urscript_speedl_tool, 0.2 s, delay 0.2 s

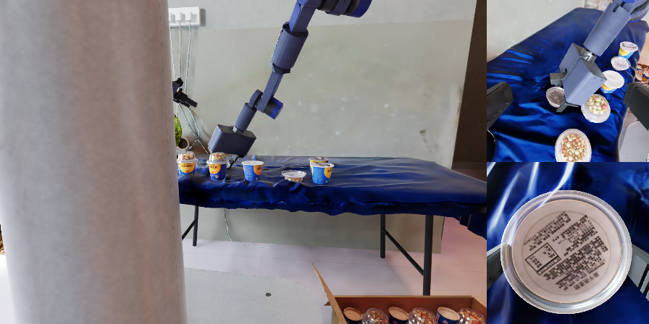R -86 186 965, -45 83 34, 80 20 56, 81. L -178 -29 890, 79 50 37, 42 1 -91, 81. Camera 217, 0 18 98, 100 0 0

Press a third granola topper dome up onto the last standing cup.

speedl(in_tool([0.000, 0.000, 0.000, 0.00, 0.00, 0.00]), a=5) # right
rq_move(20) # right
speedl(in_tool([0.002, 0.005, 0.000, -0.21, -0.02, -0.53]), a=5) # left
rq_move(19) # left
